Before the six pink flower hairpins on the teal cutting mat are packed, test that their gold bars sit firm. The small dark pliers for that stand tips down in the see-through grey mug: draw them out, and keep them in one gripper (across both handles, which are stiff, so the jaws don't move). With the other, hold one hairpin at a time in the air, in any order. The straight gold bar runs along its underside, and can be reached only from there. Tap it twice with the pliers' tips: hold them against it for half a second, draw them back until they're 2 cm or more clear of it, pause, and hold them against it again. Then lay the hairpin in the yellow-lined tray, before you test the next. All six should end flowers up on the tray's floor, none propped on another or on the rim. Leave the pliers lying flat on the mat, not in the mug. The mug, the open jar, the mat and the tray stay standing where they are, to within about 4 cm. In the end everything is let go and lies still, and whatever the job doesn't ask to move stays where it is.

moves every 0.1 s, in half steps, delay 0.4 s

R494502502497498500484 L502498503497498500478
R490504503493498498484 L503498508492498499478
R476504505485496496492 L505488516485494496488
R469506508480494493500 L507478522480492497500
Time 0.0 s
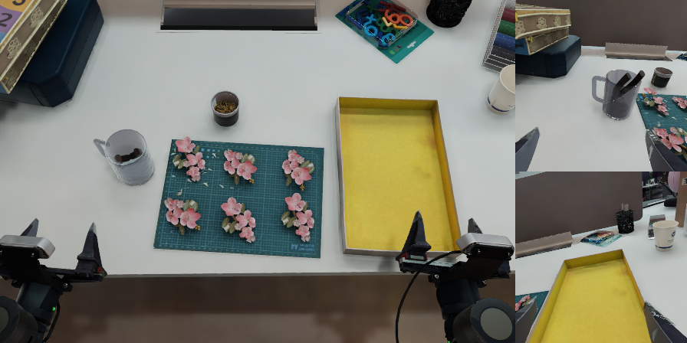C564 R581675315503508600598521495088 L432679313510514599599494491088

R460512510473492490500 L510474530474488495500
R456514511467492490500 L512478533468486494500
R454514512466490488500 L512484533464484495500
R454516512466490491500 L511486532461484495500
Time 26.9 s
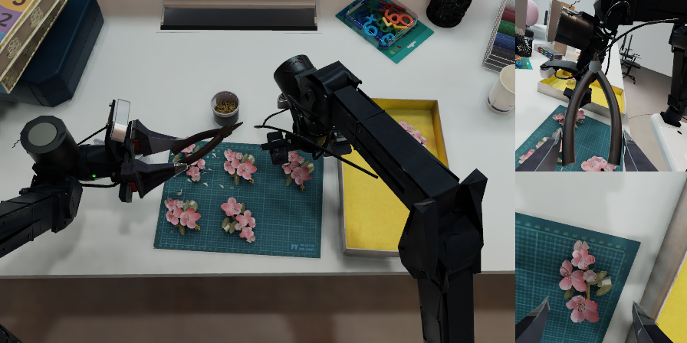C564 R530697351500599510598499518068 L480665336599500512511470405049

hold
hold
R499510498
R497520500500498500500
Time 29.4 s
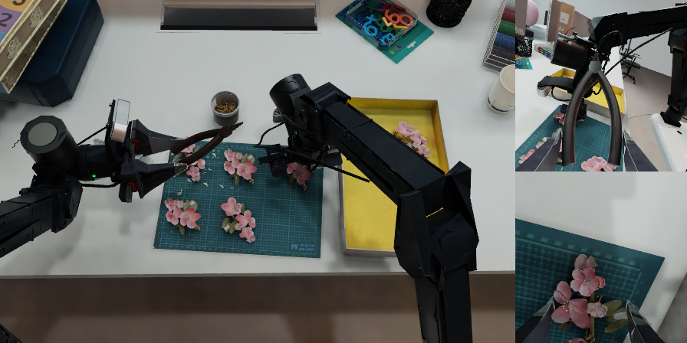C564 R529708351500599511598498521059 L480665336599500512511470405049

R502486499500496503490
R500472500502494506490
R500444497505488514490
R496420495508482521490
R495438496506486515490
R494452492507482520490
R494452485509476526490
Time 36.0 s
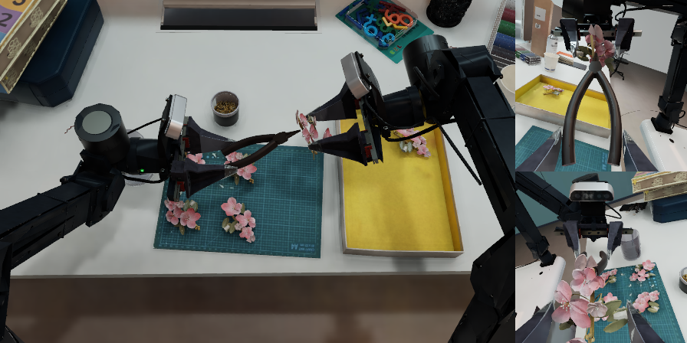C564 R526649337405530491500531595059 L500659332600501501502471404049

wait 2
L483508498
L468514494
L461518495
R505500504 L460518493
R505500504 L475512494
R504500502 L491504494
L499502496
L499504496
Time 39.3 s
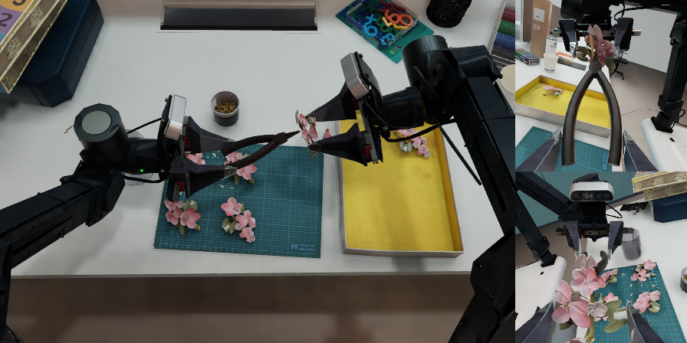C564 R526649337405530490500531595059 L500659332600500501501472404049

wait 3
L484506499
L469514496
L458520491
L460516487
L476506485502508499490
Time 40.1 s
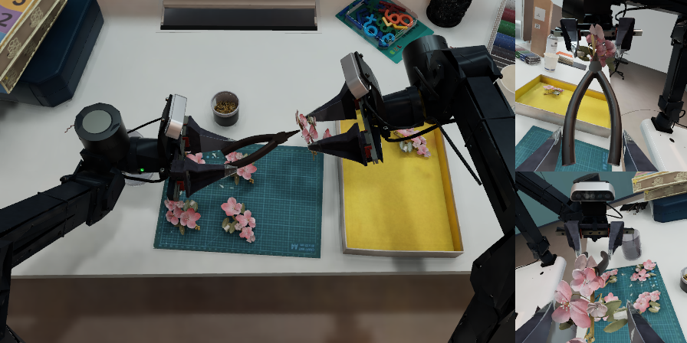C564 R526649337405530490500531595059 L500660333600501502502471404049

L490502487502508499490
L498500487502506499490
L497502490
L497502490
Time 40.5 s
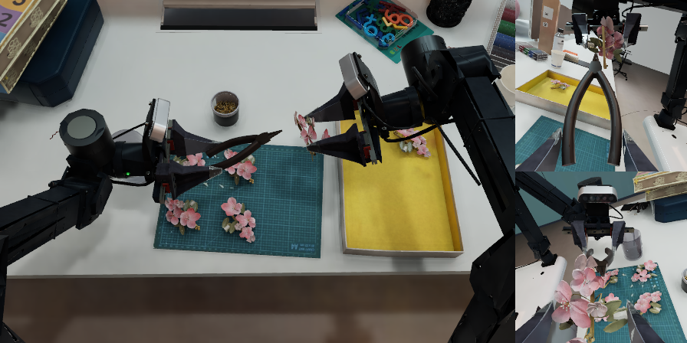C564 R525649337405530490500531595059 L493663334600501504504470405049

L497502490
L511498494
L522492499
L525488504
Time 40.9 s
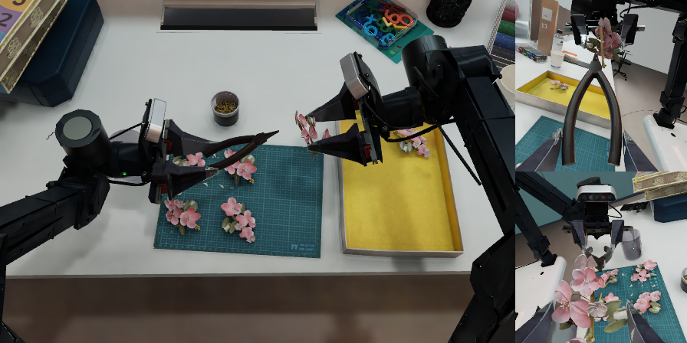C564 R526649337405530490500531595059 L493662333600500503503471404049

L515494506
L512498506
L514496505
L515494504
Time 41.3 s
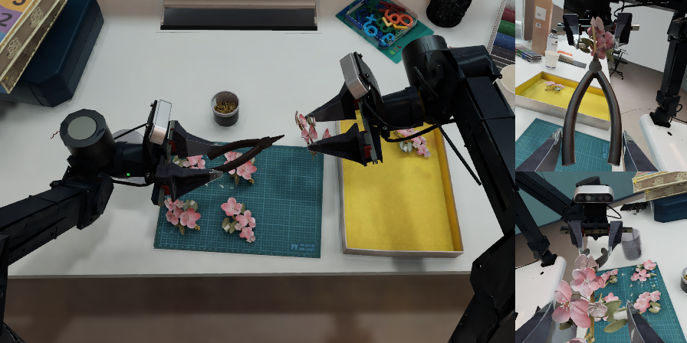C564 R526649337405530490500531595059 L495661332600500501500472404049

L514494505
L509496506
L509498506
L509498506
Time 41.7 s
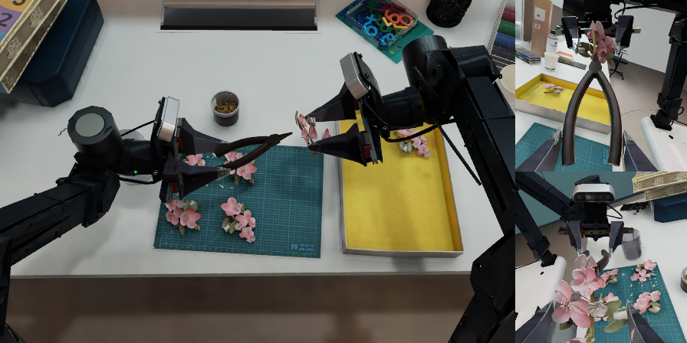C564 R526649337405530490500531595059 L498660332600500501501471404049

L505498504
L502500503
hold
hold
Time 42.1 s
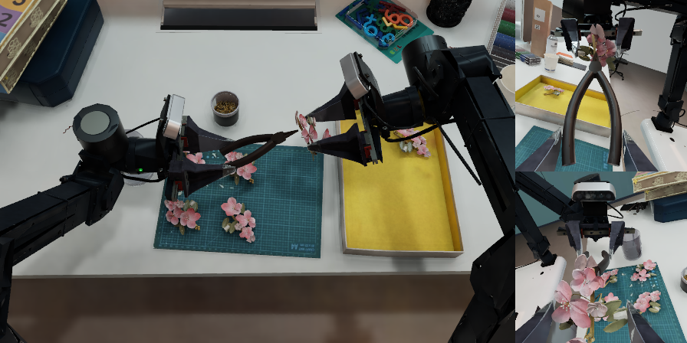C564 R526649337405530490500531595059 L499660333600500501501471404049

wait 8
R510508510497504492490 L477508500
R520516520496506485490 L455518494
R538530537497510480490 L451516495500498500490
R548542547495512476490 L464504495
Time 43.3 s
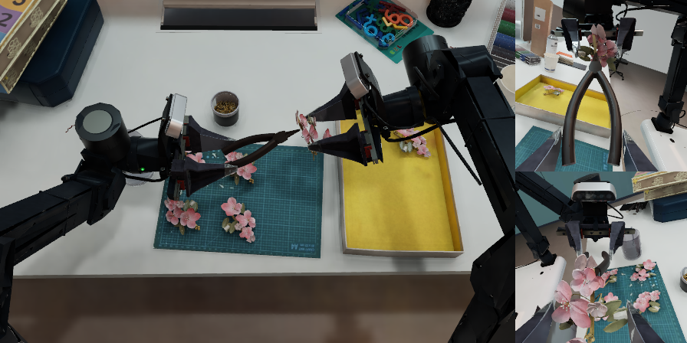C564 R526649337405530490500531595059 L500660333600500501501471404049

R551542547493512478490 L475498496504500499490
R549542545494510479490 L473500498
R551542547497510480490 L472500499503498500490
R553544547496510478490 L470500500502498499490
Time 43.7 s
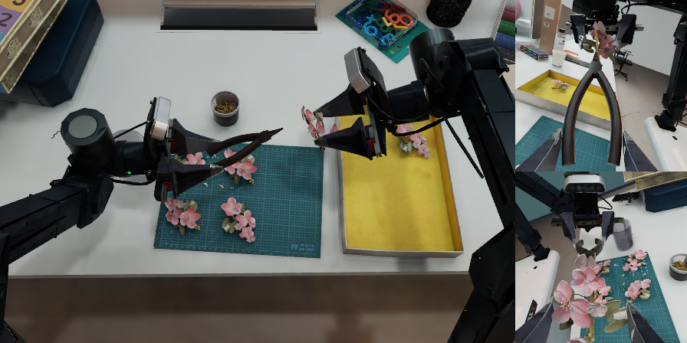C564 R531652342409540495509532594059 L493662335600501505505470405049

R536530531496506485490 L481502494
R536530531496506485490 L481502494500502500490
R543534540497508482490 L476504498500500500490
R555544549497510480490 L470506500500498500490
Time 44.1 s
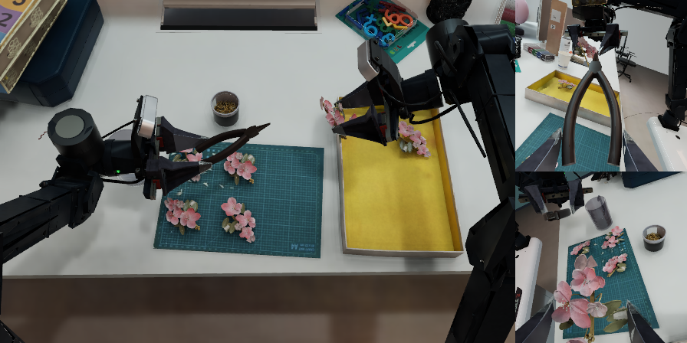C564 R539659350414550499518533593059 L489663336600501509508470405049

R540532530496508485490 L479502496
R537530530499508486490 L481502494500502500490
R543532540502510483490 L478502497500500500490
R555544549503512478490 L473502498500498500490
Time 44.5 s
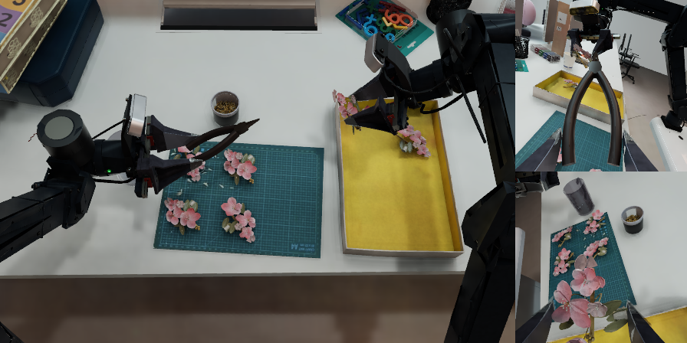C564 R548665359420560503526531591059 L484663338599500513512470405049

R540532533501508484490 L481502494
R536536531502510483490 L479500496503502500490
R539548535502514479490 L475500496503500500490
R539546535502514479490 L478502497
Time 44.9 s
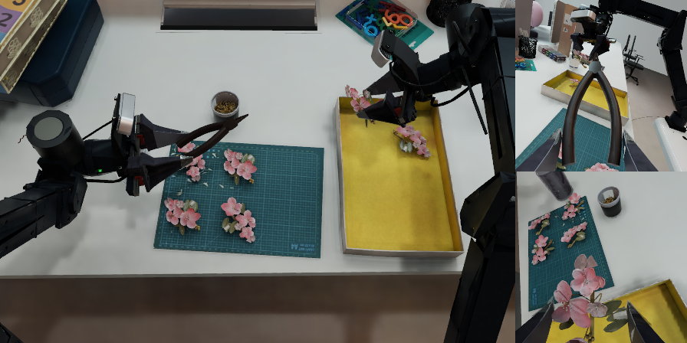C564 R555671365427568507534527590059 L481664339599501516515469406049

R528556524490514477490 L472502499500498500490
R518570511480516473490 L463502500502496499490
R512576506482518469490 L460502503502494499490
R509572506490518467490 L464502502502496499490
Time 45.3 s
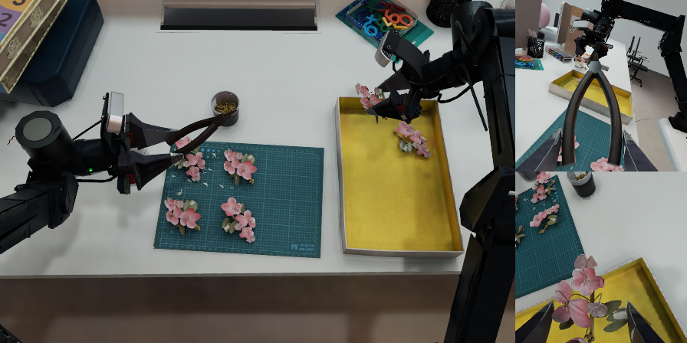C564 R561678371436576512542521588059 L477664341598501519518469407049

R510556507498518467490 L467504502500496500490
R513540510499518466490 L465504504498494501490
R513532510499520466490 L465504504498494501490
R513532508499520466490 L465502504500494500490
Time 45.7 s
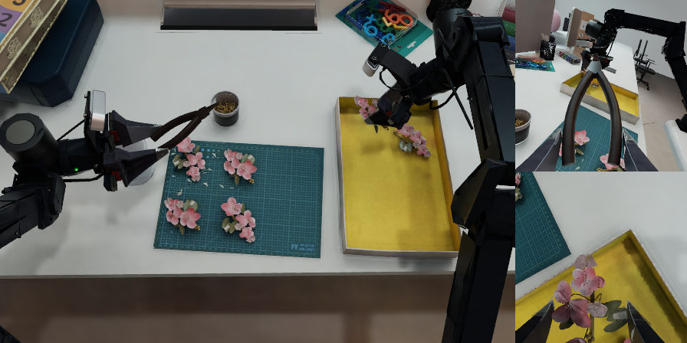C564 R562690371450586507552523582059 L471664343597500524523470407049

R512526506499520466490 L467500502503494500490
R513520508499518466490 L467500502503494500490
R512514506498516471490 L473502500
R514512505498514477490 L479502498500498500490
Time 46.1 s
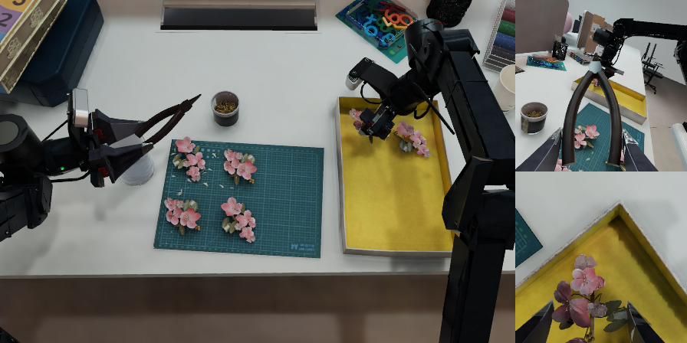C564 R563700371473596508564512576059 L464664345595501531530469410049

R514520502498510487490 L486502495
R511524502500506493490 L488502494
R510524503 L492500493500502500490
R508514507 L495500494
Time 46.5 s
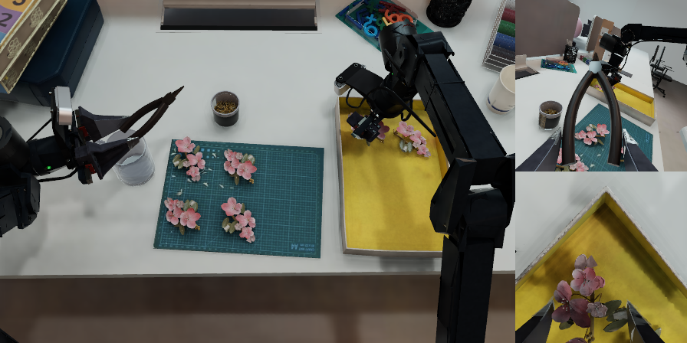C564 R563702371489599509571501571059 L459664347593500536534470411049

R508512507 L495500494
R508516504 L494500495
R508520504 L494502495501502502490
R508520504 L494502492
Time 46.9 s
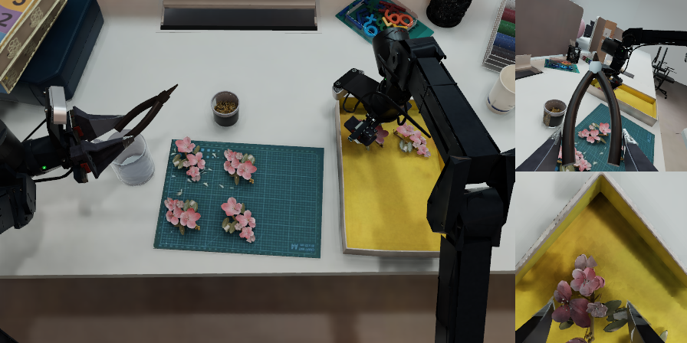C564 R563706371492599508573500569059 L457664348593500537535469412049

R506514505 L494502492
R506508505 L497500492
R508508504 L500498490
R508508504 L500498490
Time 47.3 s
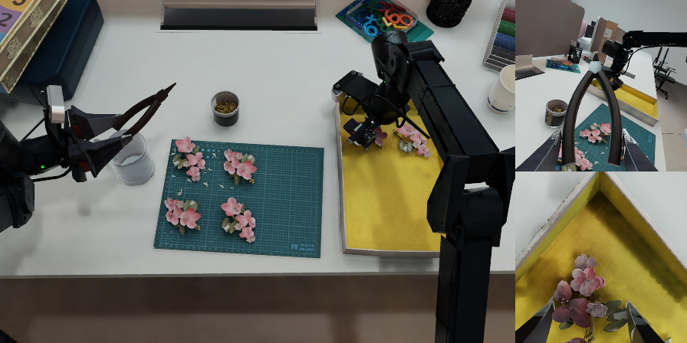C564 R563708371492599508573500569059 L456664348593501538536469412049

R506508505 L500498490
R508506504 L500500493
R506506505 L499500496
R506506505
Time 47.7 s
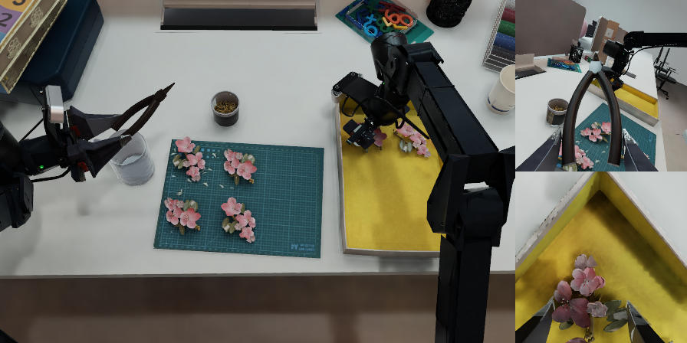C564 R563708371492599508573500569059 L456664348592501538536469412049

R506506505
R506506505
R506506505
R506506505
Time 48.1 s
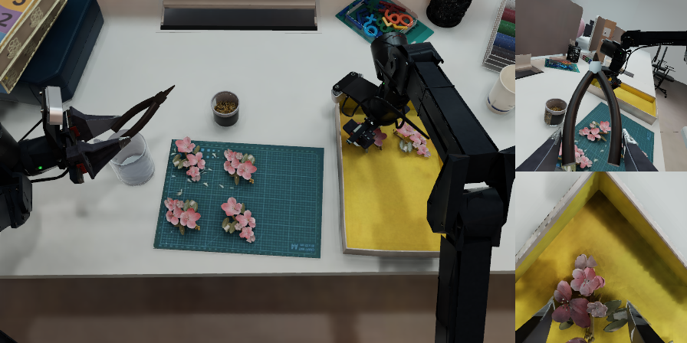C564 R563708371492599509573500568059 L456664347593501537535470411049

R506504505500500497514
R506504505500500497510
R506502501502500499505
R499492498
R499480498
R499468498
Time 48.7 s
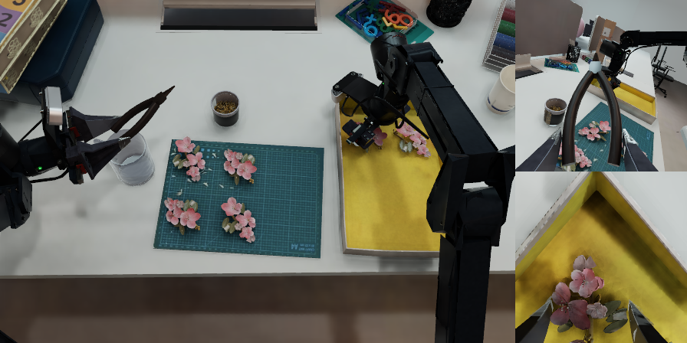C564 R564709372494599509573499568065 L456664347593501537535470411049

R494442492
R488422487
R464418469498502501500
R444428452
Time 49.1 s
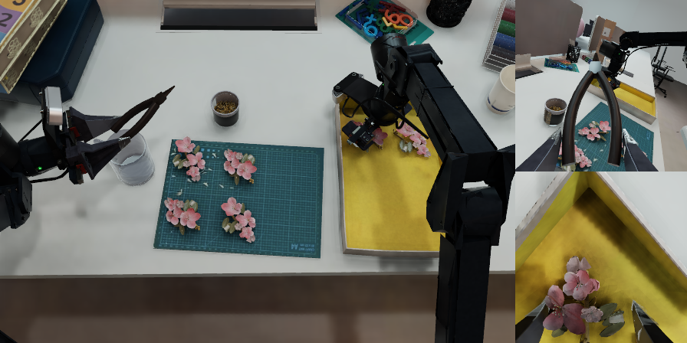C564 R564709372494599510573498568068 L456664347593501537535470411049

R432454446497504502500
R435474447497506502500
R439484449498508501500
R459484469
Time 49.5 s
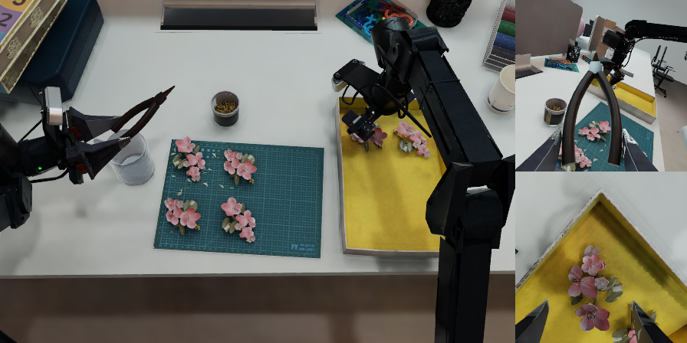C564 R559696369495599510574497568068 L456664347593501537535470411049

R456482471
R450484463501506502500
R434482452500506503500
R452484466
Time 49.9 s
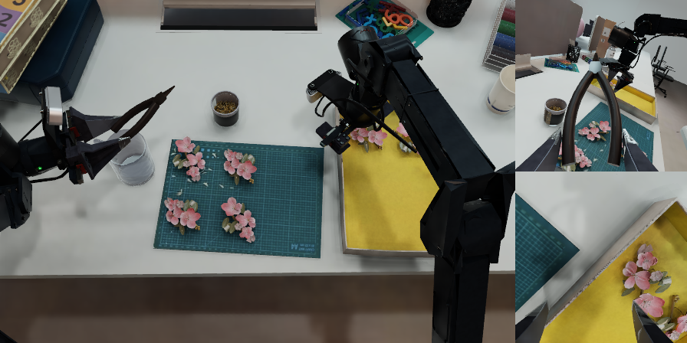C564 R547694360495599509575498566068 L456664347593501537535470411049

R458488467500506503500
R453492461501506502500
R435490451501506502500
R455488467
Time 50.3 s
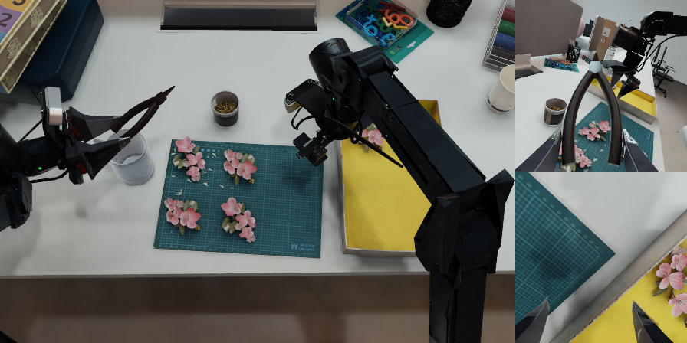C564 R538693353495599509577498564068 L456664347593501537535470411049

R459494469500506503500
R452498463500506503500
R435498451500504503500
R454494465
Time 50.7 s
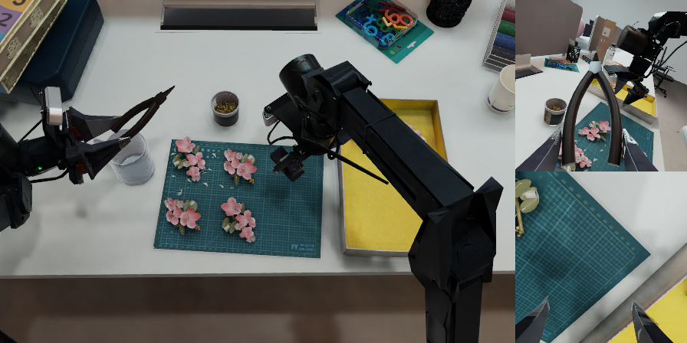C564 R528693346495599509578498562068 L456664347593501537535470411049

R458496467501506502500
R452500463501508502500
R439502453501506502500
R456498465
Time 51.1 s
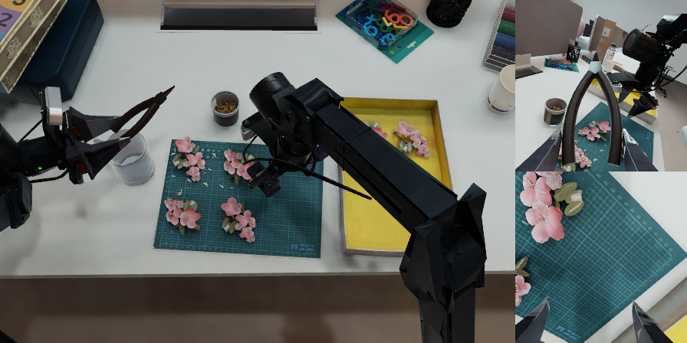C564 R520694340495600509579498561068 L456664347593501537535470411049

R467500472
R472502476499506498500
R468504474
R474500475
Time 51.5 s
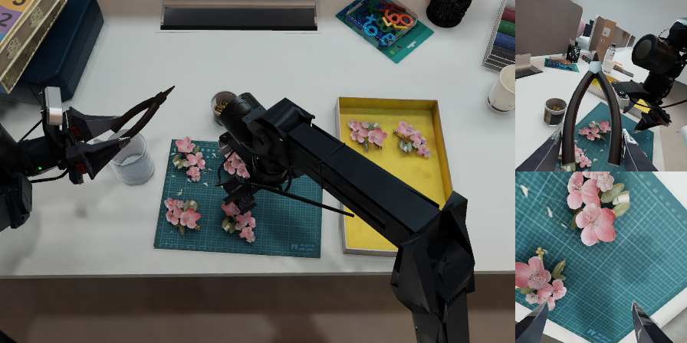C564 R510695333495599510581498558068 L456664347593501537535470411049

R483498480
R485498484498502501500
R493498490
R491498492
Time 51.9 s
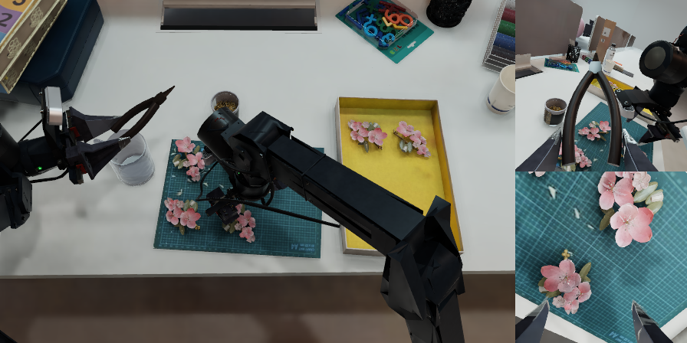C564 R504697329496599510583498556068 L456664347593501537535470411049

R489498488
R486498485
R485496486500502500500
R490496490
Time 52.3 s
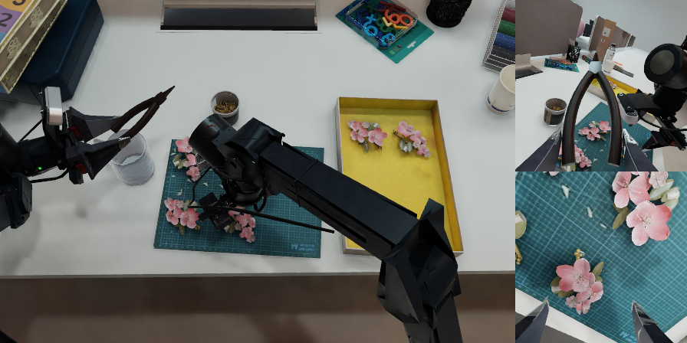C564 R502697327496599511583498555068 L456664347593501537535470411049

R495496494
R499496496
R500496497
R500496497
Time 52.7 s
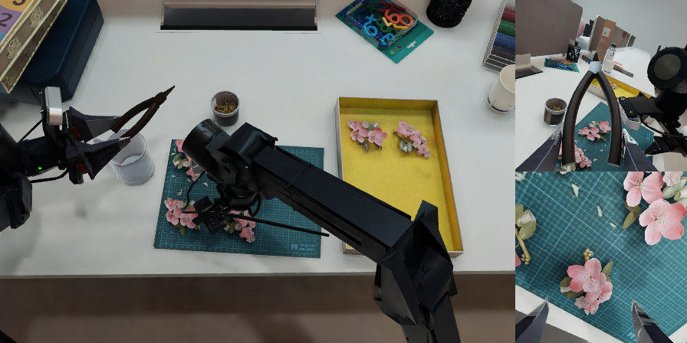C564 R500697326496599511583498555068 L456664347593501537535470411049

R500496497
R500496497
R500496497
hold
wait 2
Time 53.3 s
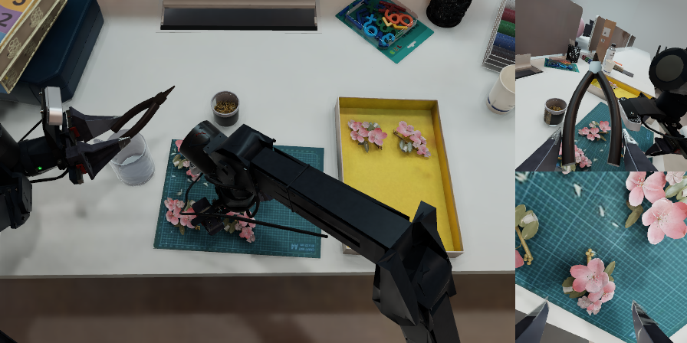C564 R499697325496599511584498555068 L456664347593501537535470411049

R499508498
R500518500
R500530500498498501500
R500532500
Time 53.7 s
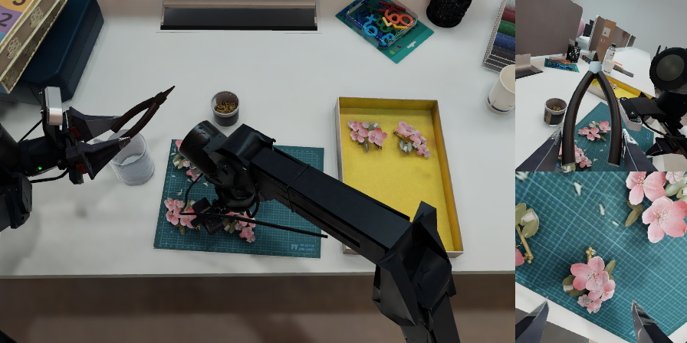C564 R499697325496599510584498555068 L456664347593501537535470411049

R501532502
R500526503
R500522503500496500500
R500520503
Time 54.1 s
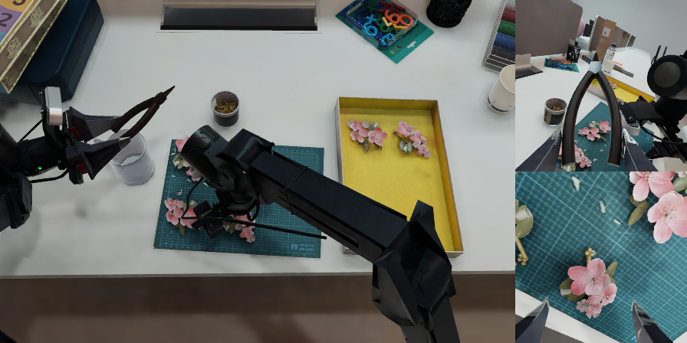C564 R500701325496599510584498555068 L456664347593501537535470411049

R501520502
R500520500
R500518503
R500516503
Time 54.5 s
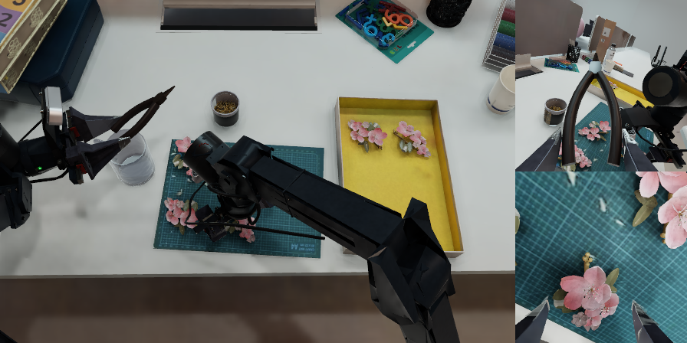C564 R500705325496599510583498555068 L456664347593501537535470411049

R501512502500498500478
R501508502500498500478
R501506502500500500486
R501506502500500500487
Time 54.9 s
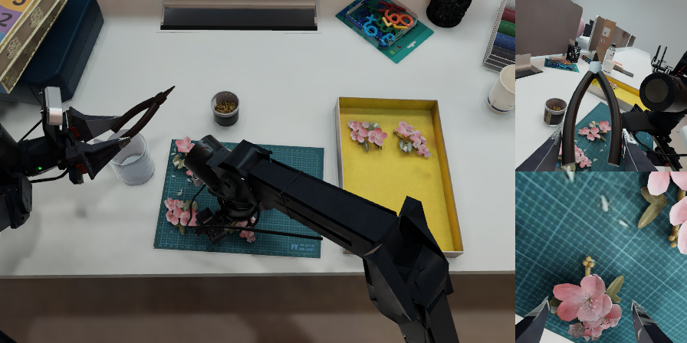C564 R500707325496599510583498556068 L456664347593501537535470411049

R501506502500500500487
R501506502
R501506502
R501504502
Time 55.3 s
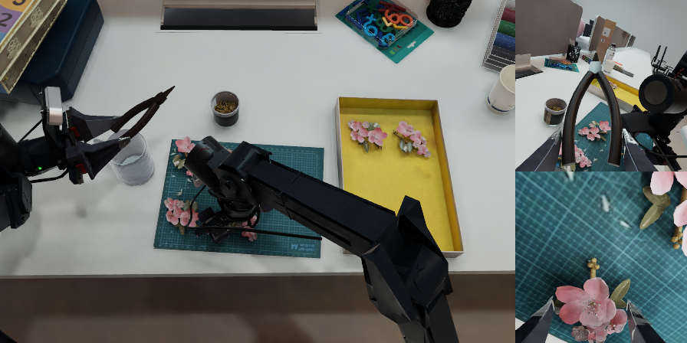C564 R500708325496599510583498556060 L456664347593501537535470411049

R501504502
R501504502
R501504502
R501504502
R501504502
R500504500
R501504502
R501490502500498503490
R500474500500496507490
R504448502504490515490
R506422505506488521490
R504436505505490516490
R515446506506486521490
R529442508505480526490
R520450513507486522490
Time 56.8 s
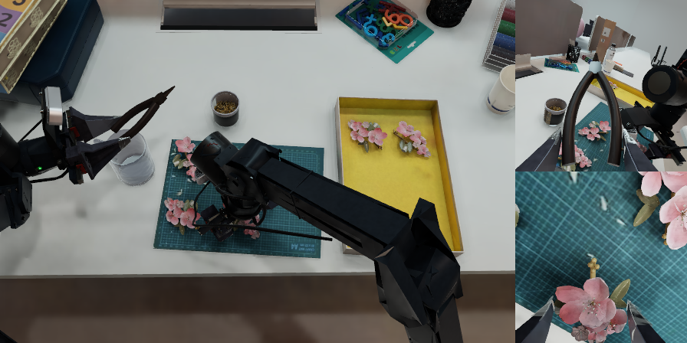C564 R501703325490599511581502558060 L456664347593501537535470411049

R516450515508484524490 L524500492500506500490
R524448509506478531490 L548500481500512500490
R533434518508478534490 L566500475500518500490
R528436517511478534490 L568500474500520500490
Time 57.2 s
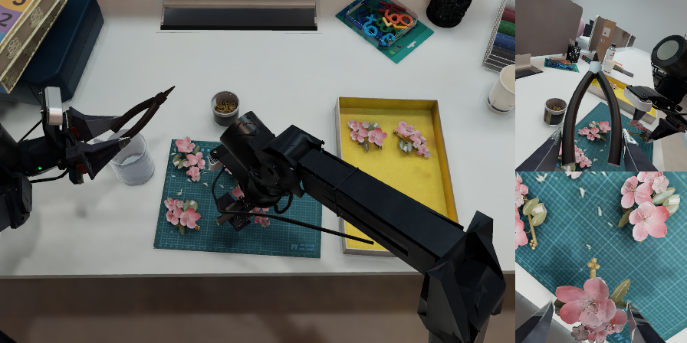C564 R506691328475596514576510565060 L456664347593501537535470411049

R515452506508480527490 L554500479500516500490
R522446509507480530490 L553498477500516500490
R527438512508476534490 L558498474500518500490
R535428514510474537490 L557498472502518499490
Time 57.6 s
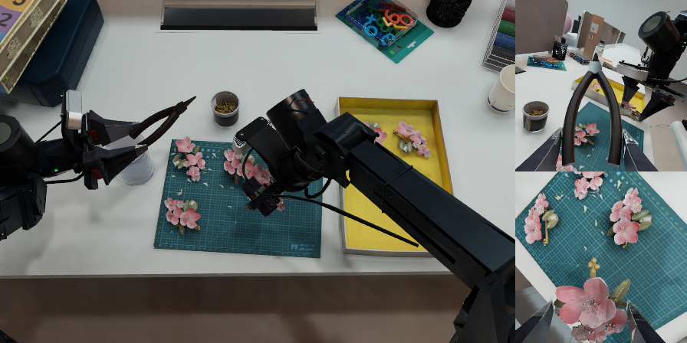C564 R512682331457589513565521573060 L467664343597501526525469408049

R533426510512474539490 L548498474502514499490
R532424509510472540490 L540498477500512500490
R529426508510472540490 L537502480498512501490
R518436501510472540490 L531500484500508500490
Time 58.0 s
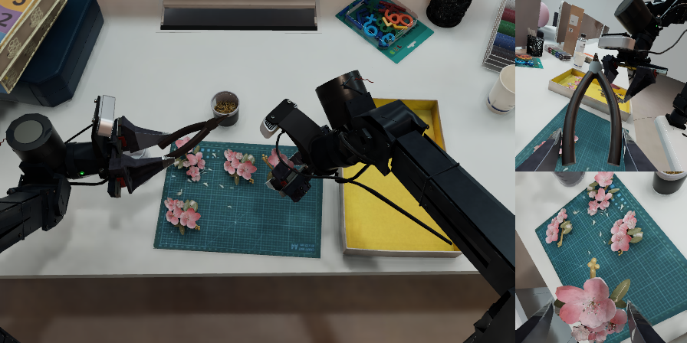C564 R519673334440579511553529580060 L478664337599500514513469406049

R508446494507472540490 L529498488502506499490
R497448492509474541490 L525496494502504499490
R493448490509474541490 L522496496500504500490
R490450490510476540490 L520496500
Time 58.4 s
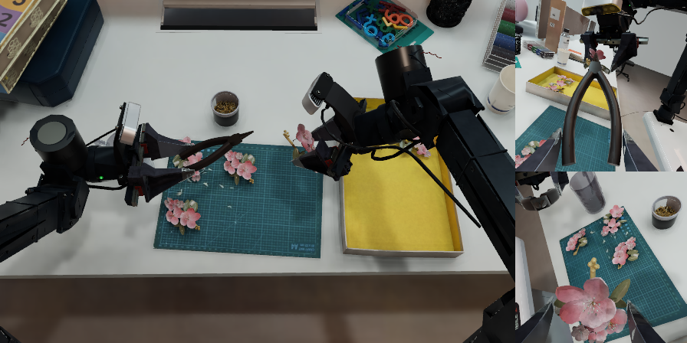C564 R526662338424564508536533587060 L484664333600501506506469405049

R492452489508478537490 L518498501
R494464492505484526490 L512498503
R496472491503488520490 L509498506
R497474492503490518490 L511496504500500500490
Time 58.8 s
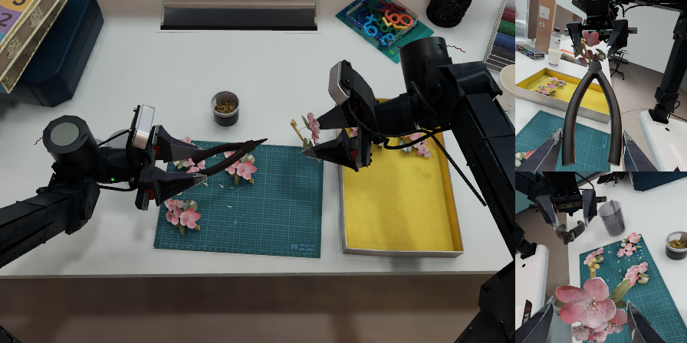C564 R526655338411546499516534593060 L489663331600500502502470405049

R495476494501494514490 L512496503
R496480495500498510490 L511496504
R496484495499498508490 L512496506
R496484495499498508490 L512496506
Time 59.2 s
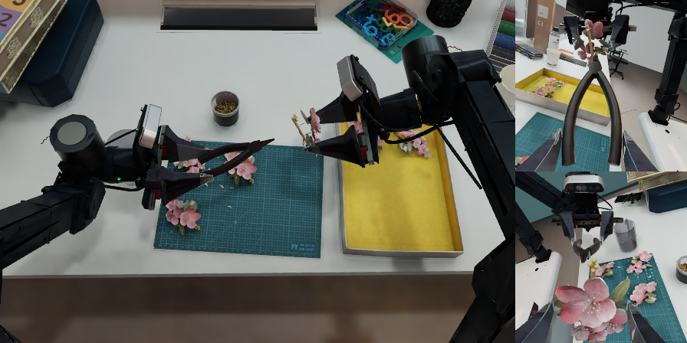C564 R526651338406535492503532595060 L491663331600500502502470405049

R496484495499500508490 L512498506
R496486498499500508490 L510498507
R499488498 L509498506
R499490498 L506498505
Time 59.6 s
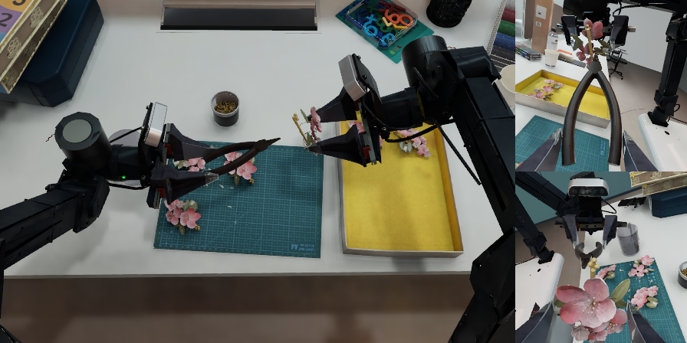C564 R526650337406533491501531595060 L493662331600500501501470405049

R499494498 L504500505
L504500505
L504500505
L504500505
